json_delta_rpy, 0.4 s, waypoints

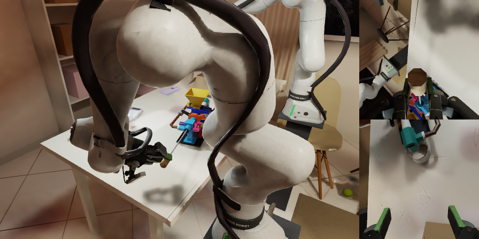R 496 -323 206, -27 46 -85, 96 1 -29, 86. L 318 398 105, -43 -70 -57, 69 15 -71, 25. Camera -104 936 642, 49 -73 -48, -83 -55 -1

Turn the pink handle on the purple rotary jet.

{"right": {"position": {"x": 0.4, "y": 0.4, "z": -0.1}, "rotation": {"roll": -0.2, "pitch": 0.0, "yaw": 0.4}}, "left": {"position": {"x": 7.2, "y": -21.6, "z": -2.0}, "rotation": {"roll": -1.0, "pitch": -0.7, "yaw": 1.0}, "grip": 0.00}}
